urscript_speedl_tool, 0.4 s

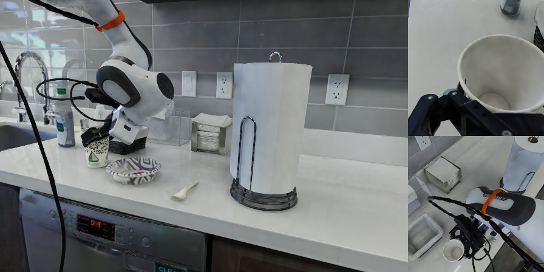R -338 213 762, -72 55 42, 51 2 86, 81. Camera 290, 1 23 97, 100 -3 0

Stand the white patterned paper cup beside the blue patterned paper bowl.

speedl(in_tool([0.001, -0.001, 0.000, 0.01, 0.00, 0.01]), a=5)
rq_move(22)
